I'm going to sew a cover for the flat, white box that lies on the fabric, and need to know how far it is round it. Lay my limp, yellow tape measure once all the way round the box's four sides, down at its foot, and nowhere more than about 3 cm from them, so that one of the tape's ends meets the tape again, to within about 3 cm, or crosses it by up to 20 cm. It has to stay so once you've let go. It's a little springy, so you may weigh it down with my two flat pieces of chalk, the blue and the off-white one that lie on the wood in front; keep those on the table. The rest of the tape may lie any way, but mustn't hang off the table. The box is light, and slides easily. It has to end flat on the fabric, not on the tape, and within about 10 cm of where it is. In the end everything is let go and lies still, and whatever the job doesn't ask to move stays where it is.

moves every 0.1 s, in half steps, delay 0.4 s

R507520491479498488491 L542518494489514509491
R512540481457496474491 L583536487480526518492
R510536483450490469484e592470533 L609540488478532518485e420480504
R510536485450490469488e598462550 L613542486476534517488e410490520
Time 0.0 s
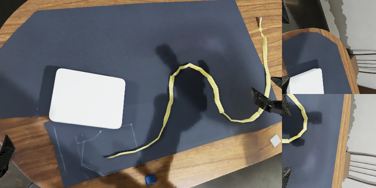C564 R654658330462558572588498547095e632617213 L466661283514558581599500483095e488593156

R516536484450490467484 L615542484476536517484
R512540485448490469488 L614536490478534518488
R514540484455484471484 L614536492478534518485
R521538486461480472488 L616534496480534516489
R526542479471470477485 L614534496480534516485
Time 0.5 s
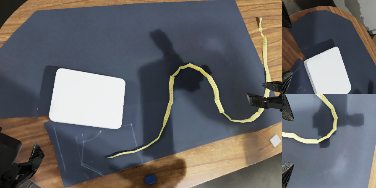C564 R658669324477588542586499550078e646612220 L485672278519575563591510460080e475592160

R528542475482458484490 L614534498478536516489
R528548465491450489486 L614536498478536518484
R532552458495446492490 L611534502482536520489
R533554452495446494486 L611536502480536518484
R537552452495446494490 L619544487476536519489e637552576
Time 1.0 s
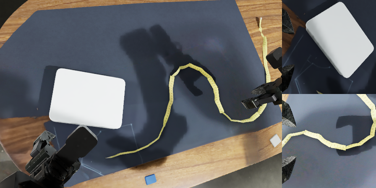C564 R662680319494600507574499567057e660603236 L511684273519590538574512434060e466606181

R533552454493448495486 L620552479472538523484e638540586
R532552458493450495490 L624554479470540525489e635528596
R525552469495458494493 L599552489478534522493e613512577
R522550476497466494500 L562548501486526518500
R509530487498482498500 L526526501491512509500
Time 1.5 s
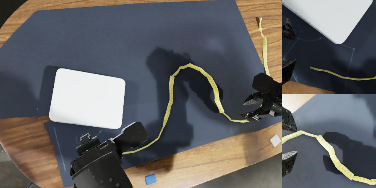C564 R668693311497600503533498594039e666597230 L533693272512598517553508416040e480620207

R506508495 L508506503e518500500
Le505500491
L502502496
hold
hold
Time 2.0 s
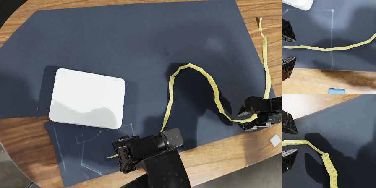C564 R672703305500600500504500600031e669594231 L551703269500600500533500405032e501623221

hold
hold
hold
R500506500 L500504502
R498510500 L500510502
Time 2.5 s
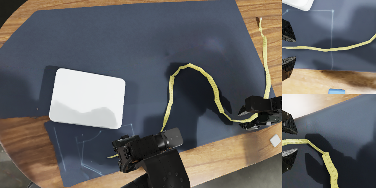C564 R672703306500600500504500600031e669594232 L551703269500600500533500406032e502624220

R496512500 L500512500
R494512503 L500512498e513500474
R494514503 L500512498e515500472
R494512503 L499514492
R496510502 L500512496
R498510502 L500510498
R500510502 L500510498
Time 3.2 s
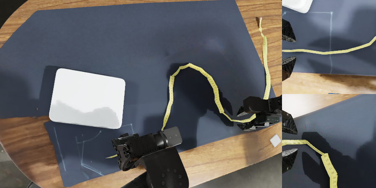C564 R671705305500600499504501600031e668595232 L551705270500600501532501405032e503623219

R498512500 L500512498
R498512502 L502510498
R500500500 L500500500
R500500500 L500500500
hold
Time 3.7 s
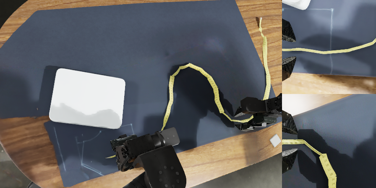C564 R671708306500600500504500600031e667596233 L551708270500600500533500406032e505623217

hold
R500500500500500500494 L500500500502500500493
R500498500500500500494 L500498500502500500493
R500498500500500500480 L500498498500500500479
R500498500500500500482 L498500498500500500482
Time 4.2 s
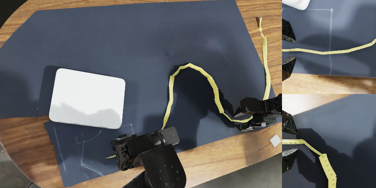C564 R671708306500600500504500600031e667596233 L551708270500600500533500406032e505623217

R500500500500500500478 L496500502500500500478
R500500500500500500486 L494500503500500502485
R498502500500500500494 L492502503500500502493
L494502503
L496502500
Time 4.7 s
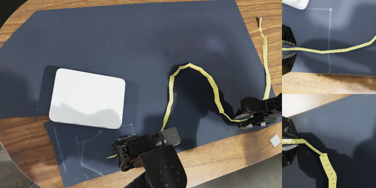C564 R671708306500600499504501600011e667596233 L552707270501600500533500406012e505623216

L496502500
L494502501
L494502501
L496502500
L496502500
L496502500
L494502501
L494502501
L496502500
R498490500 L496494500
R498480500 L494484501
R500482500 L521474524516506496498
R502492500 L547470549531514493498
L558472552531518491498
L556474554529518491498
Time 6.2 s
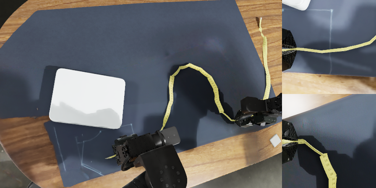C564 R671707306500600499504501600003e667596233 L551707270500600500533500406003e505623217

L542478570525516493498
L534482579522514498498
L522486596522512500498
L519490601522512500498
L511492603520510502498e497494567
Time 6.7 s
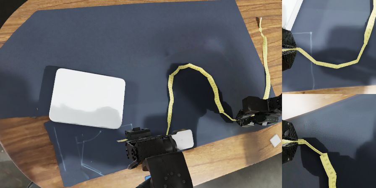C564 R671706306500600499504501600003e668595233 L560701284506597524521523405003e505623216

L511492601516510502498e494490579
L506490610517510504498
L501494608515506504498
L495492605512502503498
L489488608512502503498
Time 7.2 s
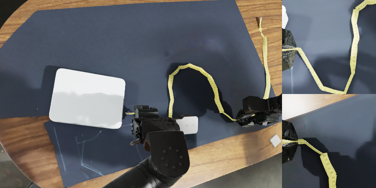C564 R671705306500600499504501600003e668595233 L566699307510591540511539409003e506622227

L472494597508492501498
L455496589504484502498e494458579
L440496577502480502498
L429494570502476500498
L420502545498470496498
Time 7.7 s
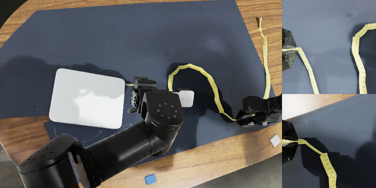C564 R671705306500600499504501600003e668595233 L564700332510587549509548413003e504617248

L415502531498466496498
L408502520498464496498
L407506510495464494498
R485498496499504508498 L406506506495462494498e479498506
R471496493496508517498 L408504506495460494498e485494510
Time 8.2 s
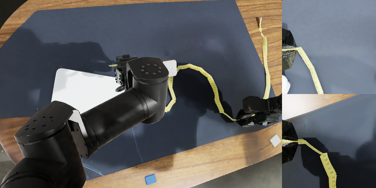C564 R671705306500600499504501600003e668595232 L547700348500587550528548417003e502611259

R467498491496508519498 L407498510496458496498
R467498491496510519498 L408500504495454494498
R465496492496510519498 L415502499495452492498
R465498490496510519498 L415504495493452493498
R467498489496510519498 L420504488493454493498
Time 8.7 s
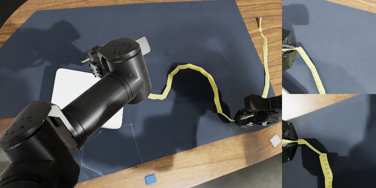C564 R667705305492600498507503600003e668595232 L523701350486588545557544430003e499610260

R467500489496510519498 L421498490495454494498
R465498490496508521498 L431502473493456493498
R465498490494508521498 L436500463493458493498
R467498489494510519498 L445502454493460493498
R465496494496510519498 L450506449495460490498
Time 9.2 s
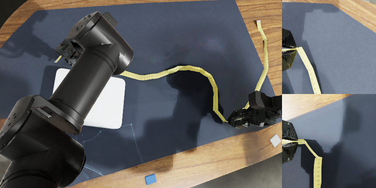C564 R658703303475597496515508598003e666597231 L500702349473591532582539458003e499608263

R479498496499506510498 L473504469497476492498
R494502499 L495504488500492496498
L506500501
L506500501
L506500501
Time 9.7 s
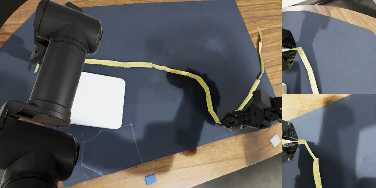C564 R650702300459591494521516597003e664599231 L484703339469594517594533488003e496608263

L504500502
L504500502
hold
hold
hold
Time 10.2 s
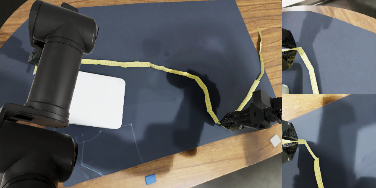C564 R649702300458591494521516596003e664599231 L483703338470594516594532490003e496608262

hold
R481500496496506500498 L498500464491486491498
R463502494492512501498 L496500426484470484498
R449500489492514501498 L489500413482464482498
R449500489492514501498 L489502411482464480498
R449500489492514501498 L476500404480462480498
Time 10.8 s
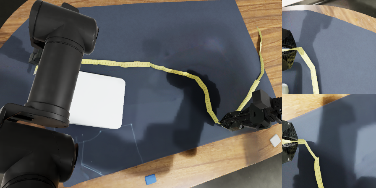C564 R649702300459591495522516596003e664599230 L484703337471595515595530491003e495608262

R449500489492514501498 L475502394479460476498e439518454
R447500490492514503498 L478504392481462474498e448524441
R449502489492514503498 L479506394483464476498
R449502489492514501498 L485508399484468480498
R447500490490512501498 L496506406486468481498
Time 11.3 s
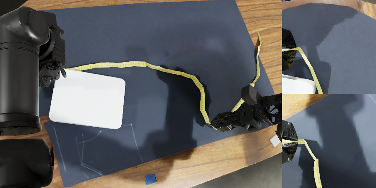C564 R639703299458591494534522591003e661602227 L485702320484599497598516511003e488610258

R447500492492512501498 L505506413484466486498
R447498496492514501498 L497510398476472497498e400488412
R447498494492514501498 L514514408474476501498e431484435
R447498494494514501498 L531512428478476502498
R447500494494514503498 L547508451480474502498
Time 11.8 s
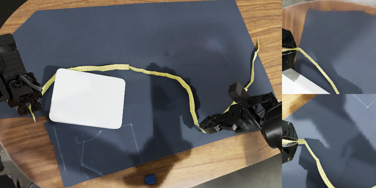C564 R626703296457590492547529583003e655607225 L485701297514598484589495545003e476616241

R445500494492514503498 L557506464480474500498e484494484
R447500496492512501498 L556504476484478500498
R445498496494508501498 L554504482488480501498
R447498494496502500498 L557502488494480501498
R449498489496496500498 L555502490496484500498
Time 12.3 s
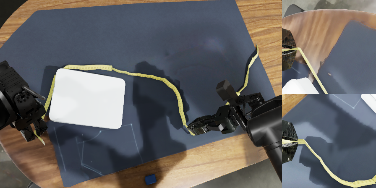C564 R614703294456590492558535574003e648612225 L493703280522593470573505568003e463614227

R448500487496492500498 L552502493498486498498e497500492
R448500487498490500498 L550500497500486498498e489496495
R448500487498490500498 L542500496500488502498
R448500487498490500498 L548500497500486500498
R448498487498488500498 L552502495500486500498
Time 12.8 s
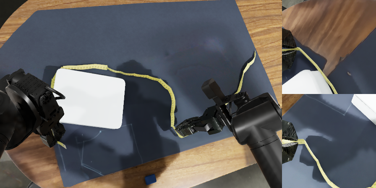C564 R602703292457589489561538570003e642615227 L507703278528590468559510580003e465616224

R448498487496488500498 L550500495500486500498e500500498
R450498487496488498498 L552500497500484498498e494496503
R450500487498490498498 L544500495500488500498
R450500487498490500498 L546500497500488500498
R450502485496490500498 L550500497502486500498
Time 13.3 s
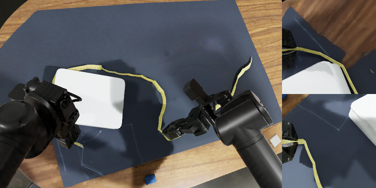C564 R589704288459589483555539574003e638617230 L519704278532590472547510588003e467617221

R452502485496488498498 L546500497504486498498e505502491
R450500485498488498498 L544500497508488495498e497498492
R450500487498490500498 L532502501510492499498
R450502487496490500498 L534500498510492497498
R454502485496490498498 L538500498510490495498
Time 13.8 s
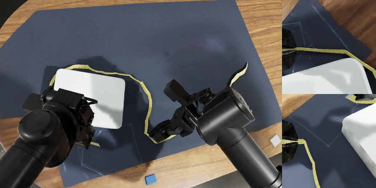C564 R577704285462589477548541578003e633618234 L531704278536591478534509594003e469618219

R456500485498490498498 L536502498512490497498
R462500482498494500498 L532500501514488497498
R466502481 L530500501515486494498
R472504479 L521502506521480492498
R473506475500498500498 L513504513527474489498
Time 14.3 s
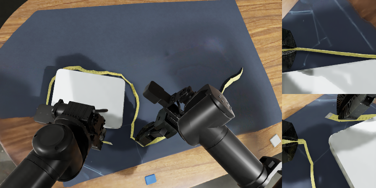C564 R566704281465589472542542581003e626619239 L539704280540591491525498597003e471619214

R475506472 L507506511531470489498
R475504472 L503506512531470489498
R484502482 L502504498515482494498
R493500491 L499506490
hold
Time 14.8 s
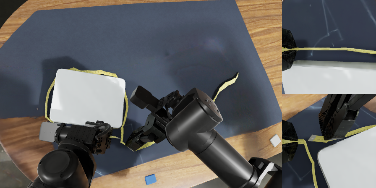C564 R558705277466589471540542582003e622620238 L545703285546587520505475597003e473618203

hold
hold
hold
hold
hold
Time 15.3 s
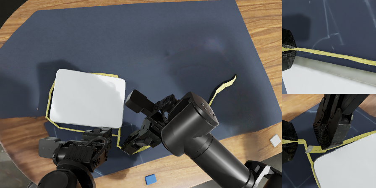C564 R555705274466589471540542582003e620621237 L545704285546582533494466594003e475617195

R500502498498500500514 L500504500500502500514
R500504498498500500514 L500510500500502500507
R511480507500500500519 L489492495500500500511
R522456518500500500513 L481470488500500500506
R545438523502500500526 L466456487494506499518
R561430524504500500521 L457452489490514497515
R571426521504498498532 L444444500487518495527
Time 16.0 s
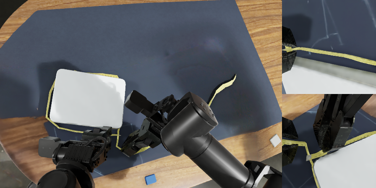C564 R555705273465589470540543581014e621621237 L545704285546582533494465594010e474617196

R572426518504498498523 L438440503485520496520
R546458517504500498515 L447452512492516499530
R519488512502500498506 L465470512496510500521
R504498504 L480480504496508498514e489496509
R504500502e497502494 L484484504498506498506
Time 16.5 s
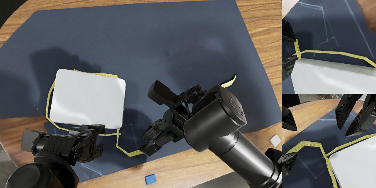C564 R567688276465589469539544581050e633617242 L537693281552583519503476597035e464613196

Re497504492 L484488504498504500500
L486492499496504500500
L488490503
R502500504 L488490503498504500500
L488490501
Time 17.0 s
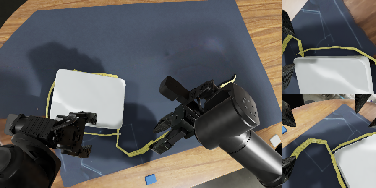C564 R571684278466589470540542582060e638615243 L530686282555583511511480597059e458610200

L490492503500502500500
L494496501
hold
hold
hold
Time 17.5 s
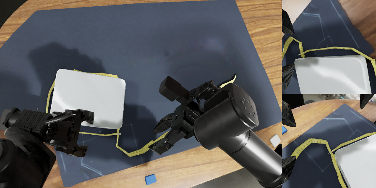C564 R571684278466589470540542581060e638615243 L527684282555583508514482597060e456609201

hold
hold
hold
hold
hold
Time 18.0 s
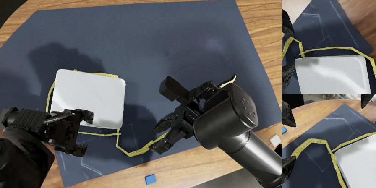C564 R571684278466589470540542581060e638615243 L527684282556583507514482597060e456609201

hold
hold
hold
hold
hold
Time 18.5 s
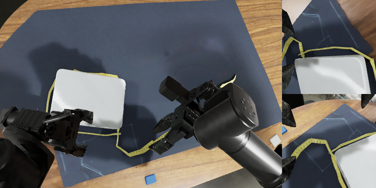C564 R571684278466589470540542581060e638615243 L527684282555583507514482597060e455609201

done
